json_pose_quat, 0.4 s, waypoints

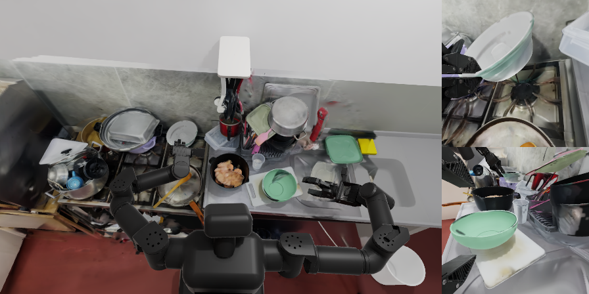R 391 -392 142, 40 78 -49, -13 -48 -87, 108. L 601 280 141, 62 28 -74, -78 11 -61, 7. Camera -154 10 1321, 54 2 -84, 4 -100 1
{"right": {"position": [0.391, -0.392, 0.142], "rotation": [0.485, -0.848, 0.157, -0.144], "gripper": 0.108}, "left": {"position": [0.601, 0.280, 0.141], "rotation": [0.340, -0.656, 0.661, -0.127], "gripper": 0.007}}

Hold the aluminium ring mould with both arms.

{"right": {"position": [0.446, -0.298, 0.195], "rotation": [0.378, -0.891, 0.130, -0.216]}, "left": {"gripper": 0.000}}
